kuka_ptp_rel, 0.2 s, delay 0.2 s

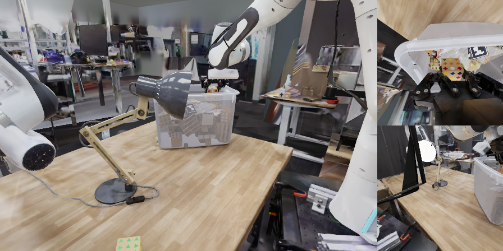R joints -24 21 -17 -109 -8 155 27, 551 -476 284, 22 -39 -89, 87 49 0, 57. Camera 283 589 505, 32 -88 -35, -94 -35 1

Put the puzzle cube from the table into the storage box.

PTP_REL {A1 -0.20, A2 0.96, A3 0.09, A4 0.17, A5 0.26, A6 0.78, A7 -0.13}
GRIP(16.9)
